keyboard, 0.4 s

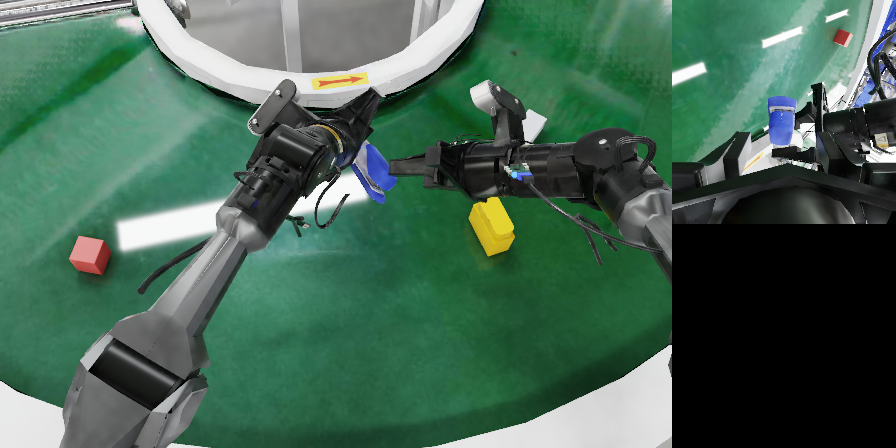R 98 679 431, -78 55 31, -62 -75 -24, 61. L 18 724 514, 29 73 61, -63 63 -45, 30. Camera 829, 0 88 47, 100 0 0

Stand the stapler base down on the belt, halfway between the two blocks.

R> r2 x1 L> x5
